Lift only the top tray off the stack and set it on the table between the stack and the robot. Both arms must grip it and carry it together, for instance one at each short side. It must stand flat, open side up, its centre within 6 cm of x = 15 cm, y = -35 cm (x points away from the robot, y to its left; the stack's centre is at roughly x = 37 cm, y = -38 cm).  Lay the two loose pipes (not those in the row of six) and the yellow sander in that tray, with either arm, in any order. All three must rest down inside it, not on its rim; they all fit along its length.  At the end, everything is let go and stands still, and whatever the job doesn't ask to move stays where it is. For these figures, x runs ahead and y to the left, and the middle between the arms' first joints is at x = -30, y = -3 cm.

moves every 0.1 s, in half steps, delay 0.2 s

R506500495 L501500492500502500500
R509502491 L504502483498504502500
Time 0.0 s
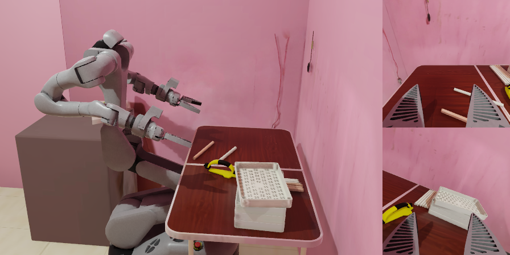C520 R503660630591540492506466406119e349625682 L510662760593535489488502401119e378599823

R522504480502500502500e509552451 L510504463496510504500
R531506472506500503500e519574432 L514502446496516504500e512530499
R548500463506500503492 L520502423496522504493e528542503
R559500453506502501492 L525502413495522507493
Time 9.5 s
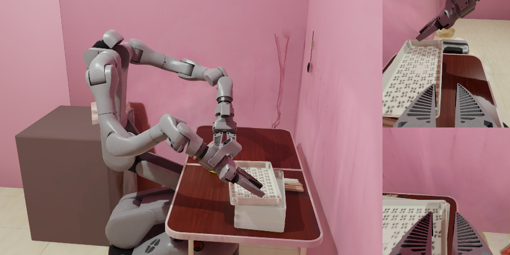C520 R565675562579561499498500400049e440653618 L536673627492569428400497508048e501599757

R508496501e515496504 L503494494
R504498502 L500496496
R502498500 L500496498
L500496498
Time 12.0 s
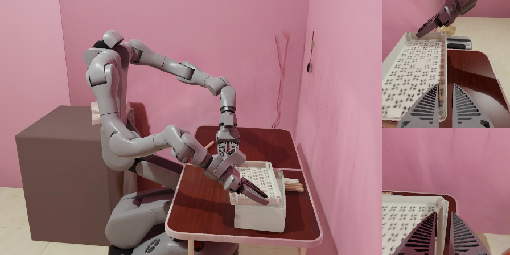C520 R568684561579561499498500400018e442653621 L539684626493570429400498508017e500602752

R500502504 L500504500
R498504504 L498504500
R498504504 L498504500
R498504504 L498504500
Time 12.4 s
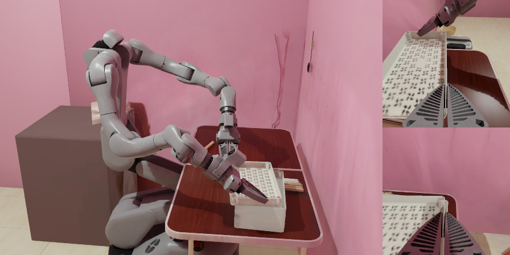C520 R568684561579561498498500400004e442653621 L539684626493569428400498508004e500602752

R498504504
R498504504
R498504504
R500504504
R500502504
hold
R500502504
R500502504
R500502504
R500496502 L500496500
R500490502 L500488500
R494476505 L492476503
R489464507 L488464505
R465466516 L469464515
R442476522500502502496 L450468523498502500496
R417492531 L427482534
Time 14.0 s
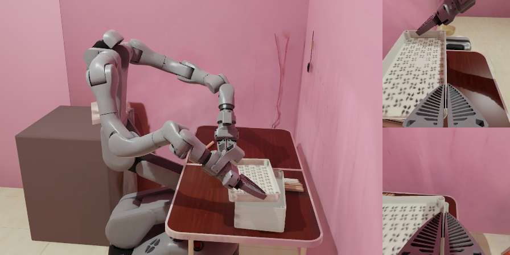C520 R566679562580561499498500400004e440654620 L536680626492570429400498509004e500602755

R401504537500504502496 L414492539500502502496
R392512540 L406500544500504502496
R392512542500504502496 L406502546
R394514542 L406502544500502502496e474544559
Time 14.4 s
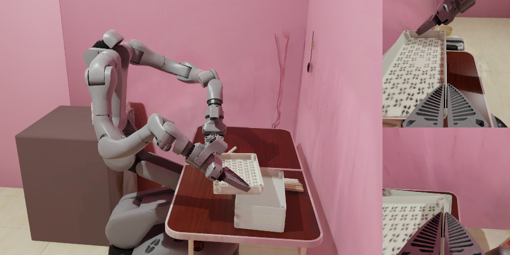C520 R551676567580560497497500400004e428659623 L521677633491570429401498510004e499605766

R394516540502504502496 L408504544500504502496e472544553
R413532534 L423524534
R431546528 L439540529
R458566519 L464560518
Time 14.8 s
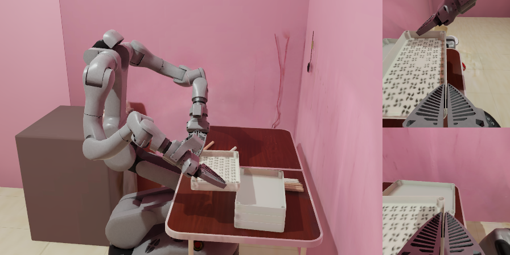C520 R531677575580560495494500400004e412664632 L504678641489569429401498513004e494613777

R477582511500502502496 L483576510
R490590505 L496584504500500500496
R494592505 L500586504
R498582502 L502576502
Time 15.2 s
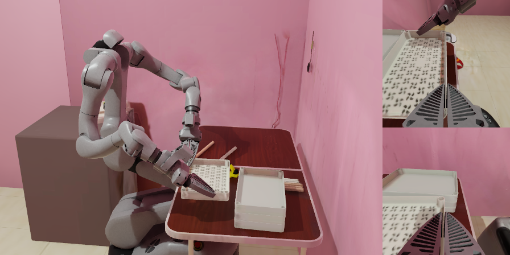C520 R524690577579561494493500400004e403665642 L497691644489570429401498513004e490619780

R498570502 L502564500
R498548500 L504542500
R498534500 L502528500
R500518500 L502514498
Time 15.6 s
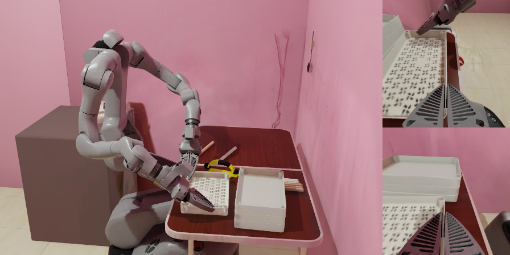C520 R523706578579561495493500400004e402665649 L497706644488570429401497514004e488624779

R500512498 L502506498
R500506500
hold
hold
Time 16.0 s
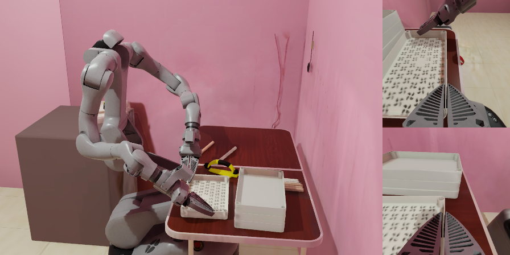C520 R523708578579561495493500400004e402665649 L497708644489570429401497513004e488625779

hold
R500500500500500500528 L502498498498502500528
R500500500500500500528 L502498498498502500528
R498494500500500500521 L502490500500500500521
R498488498 L504484502
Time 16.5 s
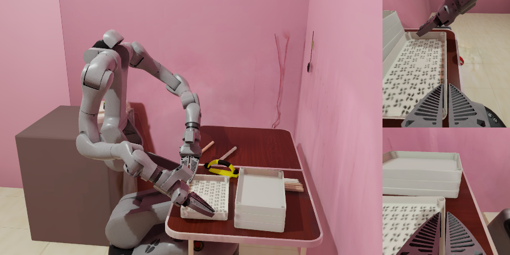C520 R523708578579561495493500400019e402665650 L497708644488569429401497514019e488625779

R494474497 L507462505
R491464495 L509448509
R486452485 L516436520502508500505
R479444476 L522434532504516500506
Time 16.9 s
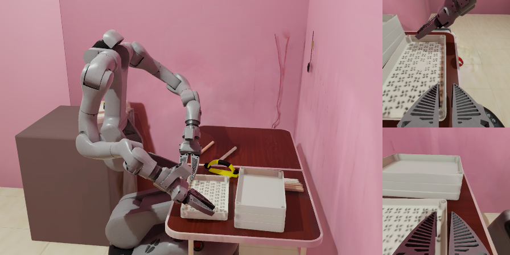C520 R523705579579561496494501400031e401665649 L497704644488569429401497514030e488623780

R476442464 L537434546504526498511
R473444457 L546440555506532495509
R472450447 L562452570507534493513
R474456442 L567458577507536493510
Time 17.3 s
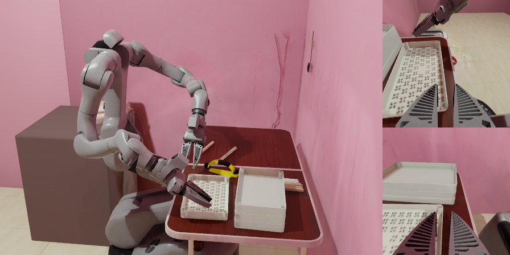C520 R519695575579561495494501400031e400665644 L499692651477571433404496529039e493612782

R480464448 L572468589507530493510
R485472457e485492453 L574474593507522493506e505456512
R491480469e482492464 L577484602509512493500
R485490471 L578490608509504493500
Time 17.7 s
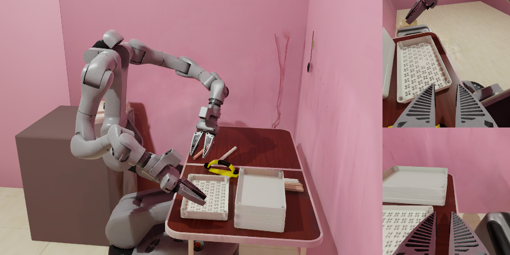C520 R514687567579561496494501400031e400664635 L511686667464575445414496551052e496599783

R490496483 L579496614509500493500
R495500490 L579498616509498493500
R497500492 L577510614509498493500e496464519
R497500492 L574520611509500493500e499466508
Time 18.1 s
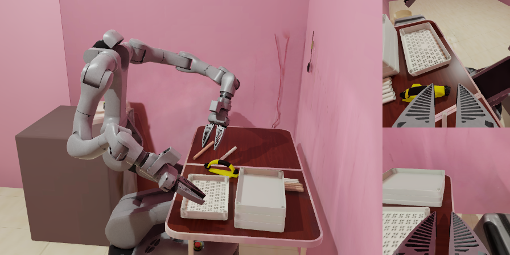C520 R513685564579561495494500400031e398663630 L525685688465580451416496554053e495594788

R497500494e487496491 L577522602509498491500
R497500494e485496492 L573536597509498493500
R495502490 L553544583508500495500
R497500492 L539544564506500497500
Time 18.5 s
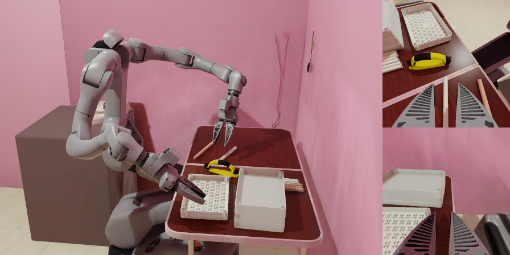C520 R513685564579561496494501400031e397663630 L539690710469585457416496553053e495590789

R497500494 L524530540e510494479
R497500494 L515520525e510486481
R497500494 L519494506
R497500494 L512490499
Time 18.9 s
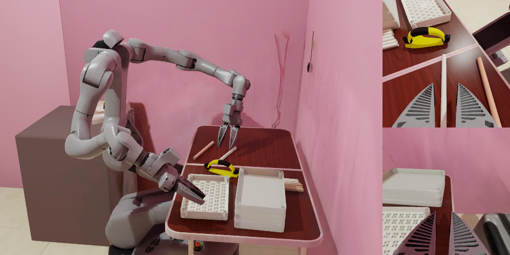C520 R513685563579561495494501400031e396663629 L545699722470587461416495553053e496592786

R497500494 L506492495
R499500494 L504494496
R500500496 L504494496
L502494496
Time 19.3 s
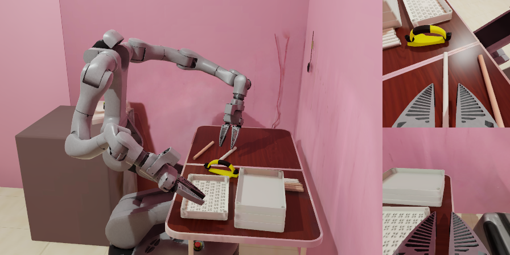C520 R513685563579561495493501400031e396663629 L546699723471587461416496553053e497591785

L502494496
L502494496
L504494498
L504494498
L502494498
L502494496
L502494496
L504494498
L504494498
L501502494500500498500
L497508488
L495522488
L495536488500498498500
L495540490e506504483
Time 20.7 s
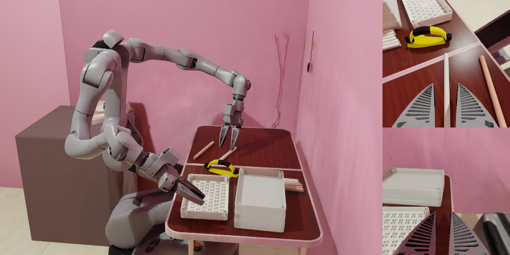C520 R513685563579561495493500400031e396663629 L546700721471587461416497554053e497591784

L493538495e508502479
L509512493
L507504493
L501502494498500500460
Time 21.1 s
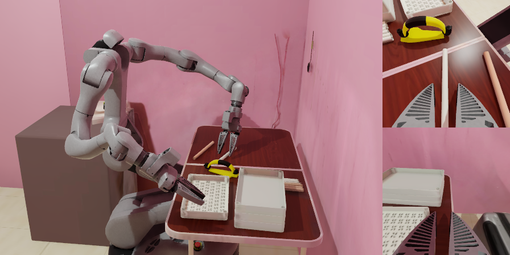C520 R513685563579561495493500400031e396663629 L545708721472588461415497553053e498593782

L499500494498500500460
L500498496498500500465
L500498496498500500488e505486489
L502498498498498500488e505486489
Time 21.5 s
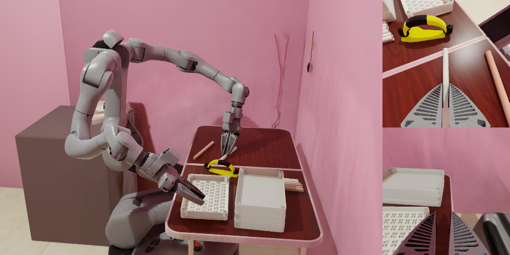C520 R513685563579561495493500400031e396663629 L545709720472588461416497554013e498593781

L500500500500500500488
hold
L500490502
L500480504
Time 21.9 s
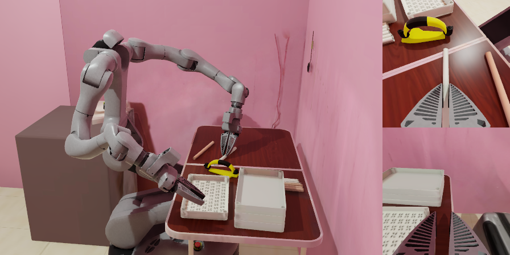C520 R513685563579561495493500400031e396663629 L545709720472587459415498553013e499592780

L504482504
L506490501
L504494500
L502494500
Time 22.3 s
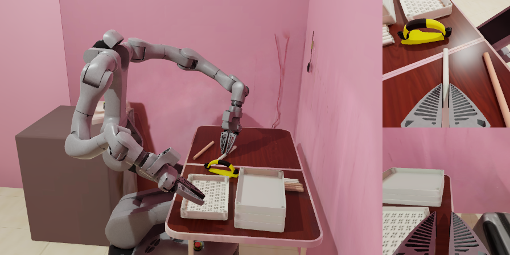C520 R513685563579561495493500400031e396663629 L545707720472587460416497554013e498591780

L502494500
L504496500
L504496500
L504496498
L502496498
L502496498
L502488498
L502480498
L504460498
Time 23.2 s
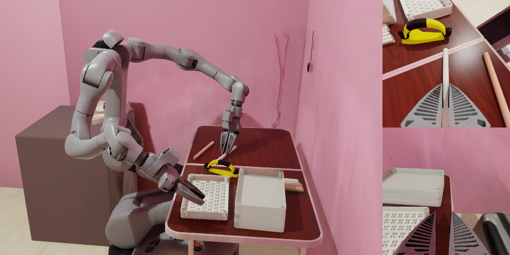C520 R513685563579561495493500400031e396663629 L544707720472587460416497554013e498590781

L504444498
L504422496
L504408496
L503410492500492498490e487432526
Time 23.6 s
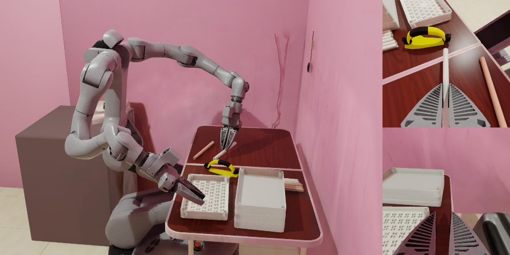C520 R513685563579561495493500400031e396663629 L544698720471587460416497554013e497584784

L505418487500484498490e483432528
L503432475500478498490
L498448466498474498490
L482472448500470500490
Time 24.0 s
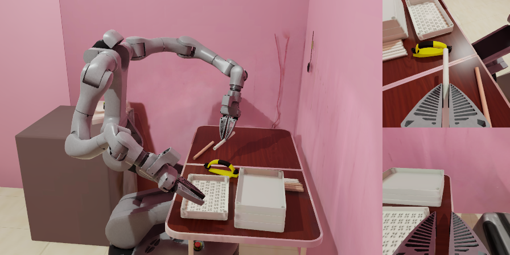C520 R513685563579561495493500400031e396663629 L543685717474587459413497548013e495575788

L474486430500468500490
L462492410500476500490
L459494396500480500490
L453496384500484502490
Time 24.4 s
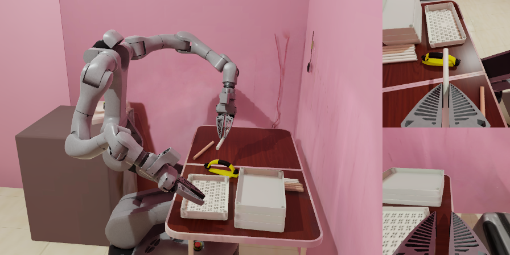C520 R513685563579561495493500400031e396663629 L539681705483587454405498530013e493569791

L447500383502486502490
L443504381502486502490e528530445
L441504380502488502490e527540437
L433516385502486504490
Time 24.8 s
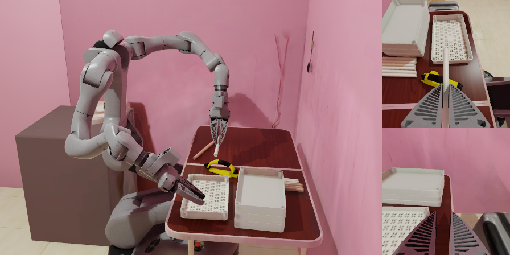C520 R513685563579561495493500400031e396663629 L531679681490587451402499517013e496569783

L435512382502486504490
L439508382502488504490
L441504380502488502490
L441506380502490502490e505542393
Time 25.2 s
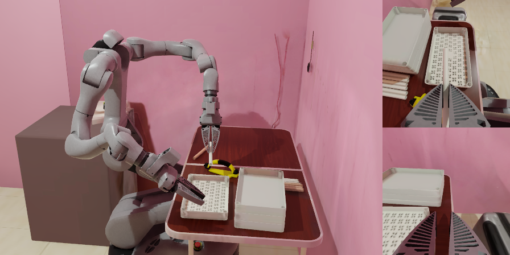C520 R513685563579561495493500400031e396663629 L521679657495587450400498506013e501576768

L439508382502490502490e494538390
L440524396500498504490
L448534407500508502490
L464552425500514502490
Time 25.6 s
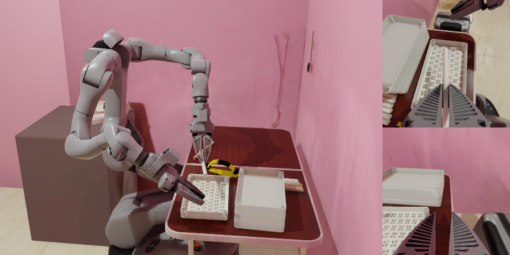C520 R513685563579561495493500400031e396663629 L511680634499587451400498498013e501583748

L471562439498518502490
L482568460498516502490
L487570471498512500490
L492560481500506500490
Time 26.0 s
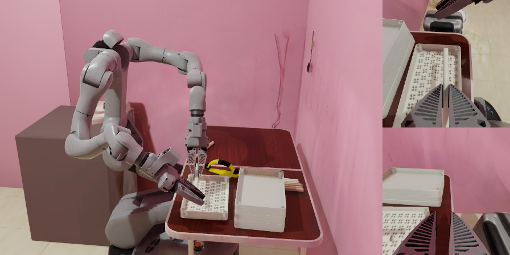C520 R513685563579561495493500400031e396663629 L505692621494587451400497508012e497587733

L493550487
L495534490
L495524494
L496512496
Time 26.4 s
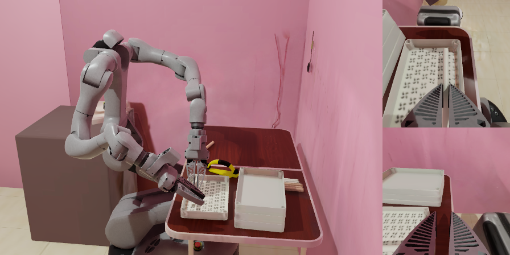C520 R513685563579561495493500400031e396663629 L505703618492587452401498512012e495591727

L498506498
hold
hold
hold
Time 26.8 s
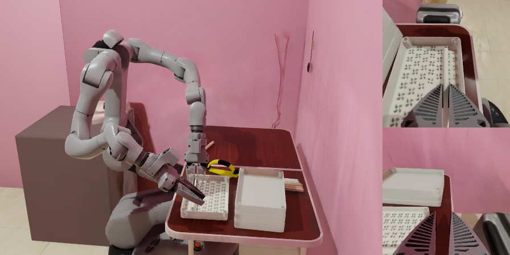C520 R513685563579561495493500400031e396663629 L504706618492587452401497512012e494593726

hold
L496502500
L494506501
L494508501
L496510502
L498506500
hold
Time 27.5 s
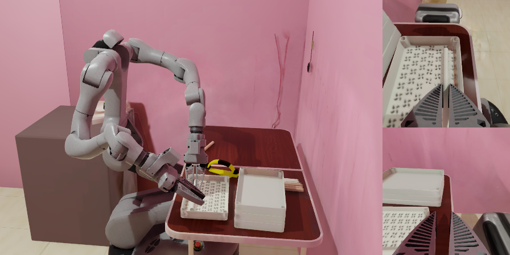C520 R513685563579561495493500400031e396663629 L503707617492587452401497512012e494594726

hold
hold
L502500500500500500516
L502498500500500500516
L500492502500500500514
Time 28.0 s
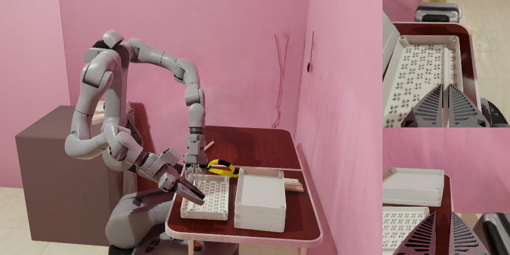C520 R513685563579561495493500400031e396663629 L503708617492587452401497512013e494594726

L500484502
L503464508
L503452512
L507440529500506500506
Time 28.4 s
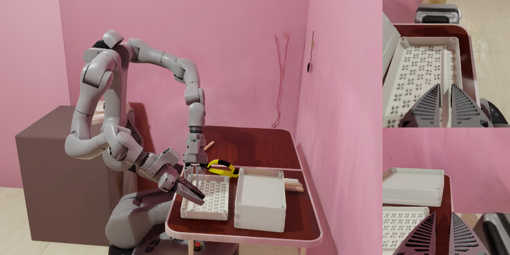C520 R513685563579561495493500400031e396663629 L503705617491587451401497512026e495592728

L509432547500510500506
L516434573500518500513
L520440588502522500510
L528450608500524498515e521456598
